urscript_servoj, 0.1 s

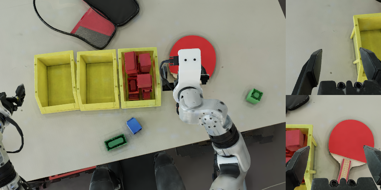R joints -39 -42 3 -10 92 61 -66, 381 -209 150, 81 -16 -57, -19 -98 2, 83. L joints -50 42 4 16 -19 70 -22, 431 252 141, 80 -9 -60, -13 -99 -1, 60. Camera 145 -45 838, 26 -6 -96, -23 -97 0
servoj([-0.6754, -0.7340, 0.0533, -0.1806, 1.6137, 1.0646, -1.1570]) # right
rq_move(2) # right
servoj([-0.8813, 0.7328, 0.0707, 0.2828, -0.3315, 1.2179, -0.3806]) # left
rq_move(74) # left

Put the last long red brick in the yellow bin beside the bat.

servoj([-0.6348, -0.7802, -0.0051, -0.1824, 1.6257, 1.0905, -1.1086]) # right
rq_move(0) # right
servoj([-0.8815, 0.7451, 0.0746, 0.2956, -0.3401, 1.2155, -0.4026]) # left
rq_move(72) # left
